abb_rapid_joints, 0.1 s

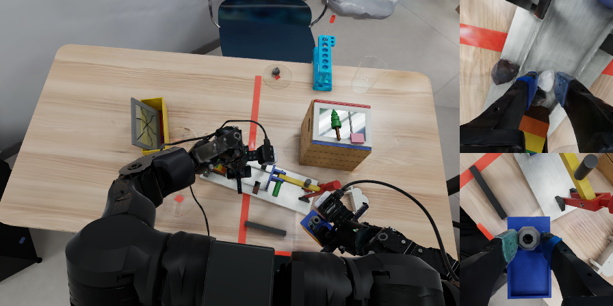R joints -3 79 -57 117 42 -4 -12, 161 -152 116, 36 44 -82, 77 -64 -1, 22. L joints -43 -11 73 55 -31 -31 54, 293 31 24, 5 -16 -99, -98 -20 -2, 17. Camera -6 22 863, 38 5 -92, 13 -99 0
T_ROB_R: MoveAbsJ [-3.5,79.4,-56.9,117.0,42.4,-4.1,-12.4], vmax, fine, tool0;
T_ROB_R: g_MoveTo 21.9;
T_ROB_L: MoveAbsJ [-43.0,-11.0,72.6,54.8,-31.2,-31.1,53.7], vmax, fine, tool0;
T_ROB_L: g_MoveTo 16.5;

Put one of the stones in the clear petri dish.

T_ROB_R: g_MoveTo 0.0;
T_ROB_L: MoveAbsJ [-42.3,-10.9,71.5,54.7,-30.7,-31.2,54.0], vmax, fine, tool0;
T_ROB_L: g_MoveTo 0.0;
